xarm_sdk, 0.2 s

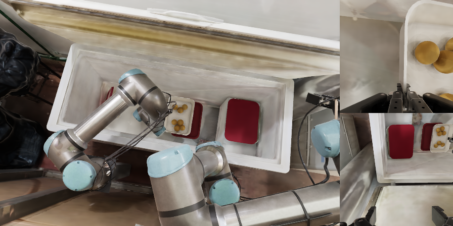R 360 -533 1048, 47 -2 -88, 6 100 0, 87. L 433 0 174, -7 -30 -95, -5 -95 30, 6. Camera 98 -61 1748, 21 3 -98, 12 -99 0
right.set_servo_cartesian([360.2, -532.8, 1047.6, 179.7, 27.9, 176.5])
right.set_gripper_position(845)
left.set_servo_cartesian([432.6, -0.2, 173.6, 162.2, 3.1, -3.9])
left.set_gripper_position(54)

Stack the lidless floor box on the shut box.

left.set_servo_cartesian([429.8, -60.3, 177.8, 161.8, 3.0, -2.9])
left.set_gripper_position(5)
